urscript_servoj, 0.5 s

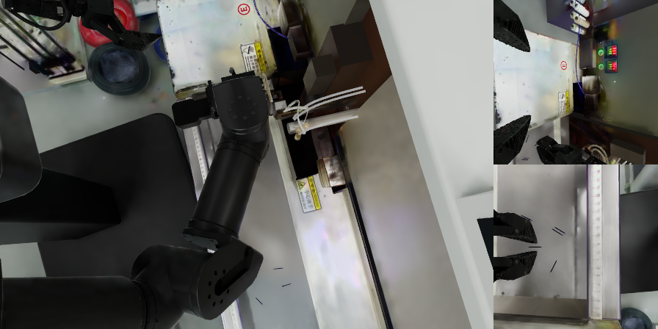R joints -36 -15 67 -74 62 -29 73, 347 -14 14, 1 0 -100, 12 99 0, 14. L joints 60 9 5 -145 5 25 -5, 268 219 179, 81 -14 -57, -17 -99 1, 95. Camera 280 -243 887, 6 15 -99, 94 -34 0
servoj([-0.6361, -0.2685, 1.1654, -1.2959, 1.0885, -0.5019, 1.2809]) # right
rq_move(216) # right
servoj([1.0441, 0.1538, 0.0861, -2.5241, 0.0889, 0.4330, -0.0955]) # left
rq_move(0) # left

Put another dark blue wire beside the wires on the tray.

servoj([-0.6367, -0.2661, 1.1687, -1.2890, 1.0919, -0.5006, 1.2791]) # right
rq_move(255) # right
